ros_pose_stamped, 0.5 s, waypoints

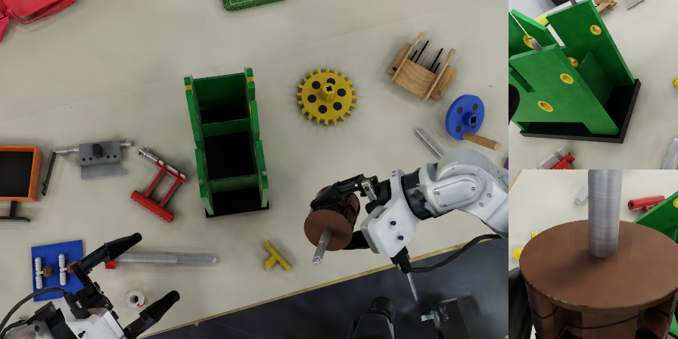R 223 -91 160, 2 84 -55, 84 28 46, 58. L 227 145 152, 34 -93 -13, -83 -23 -50, 81. Camera 149 32 835, 24 -7 -97, -27 -96 0
right_pose: {position: {x: 0.2231, y: -0.0907, z: 0.1599}, orientation: {x: -0.429, y: -0.768, z: -0.421, w: 0.220}}
right_gripper: {position: 0.0578}
left_pose: {position: {x: 0.2267, y: 0.1450, z: 0.1521}, orientation: {x: 0.482, y: -0.578, z: 0.619, w: 0.223}}
left_gripper: {position: 0.0812}

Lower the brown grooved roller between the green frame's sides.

right_pose: {position: {x: 0.2184, y: -0.0455, z: 0.1818}, orientation: {x: -0.392, y: -0.687, z: -0.549, w: 0.270}}
right_gripper: {position: 0.0175}
left_pose: {position: {x: 0.2286, y: 0.0710, z: 0.1822}, orientation: {x: 0.366, y: -0.625, z: 0.621, w: 0.299}}
